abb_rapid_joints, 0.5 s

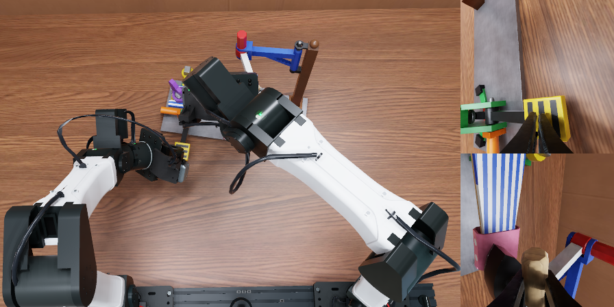R joints 46 103 102 -57 30 -54, 376 6 256, 68 -3 -73, 73 2 68, 16. L joints 0 94 43 -13 39 109, 330 145 60, 34 -64 -69, -77 24 -60, 0. Camera 27 32 912, 33 -1 -95, -2 -100 0
T_ROB_R: MoveAbsJ [45.7,103.3,102.3,-57.1,29.9,-53.6], vmax, fine, tool0;
T_ROB_R: g_MoveTo 16.4;
T_ROB_L: MoveAbsJ [-0.2,94.2,43.4,-13.4,39.0,109.0], vmax, fine, tool0;
T_ROB_L: g_MoveTo 0.0;

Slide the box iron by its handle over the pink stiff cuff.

T_ROB_R: MoveAbsJ [45.7,103.5,102.8,-57.4,30.1,-54.1], vmax, fine, tool0;
T_ROB_R: g_MoveTo 0.0;
T_ROB_L: MoveAbsJ [-0.4,91.4,50.8,-19.8,38.3,108.9], vmax, fine, tool0;
